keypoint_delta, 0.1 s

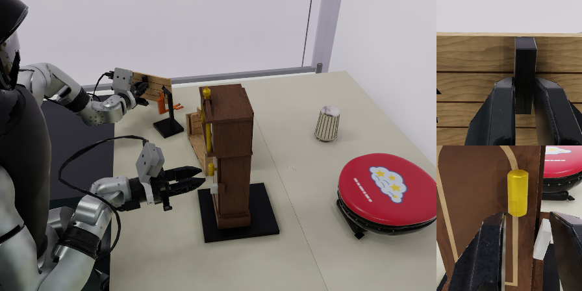R -44 518 553, 95 -1 31, 31 1 -95, 23. L -227 587 1025, 40 3 91, 91 -1 -40, 10. Camera 679, 0 63 78, 100 1 0

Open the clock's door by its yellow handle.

R496491512505503491503502481 L500510506489495504507495496
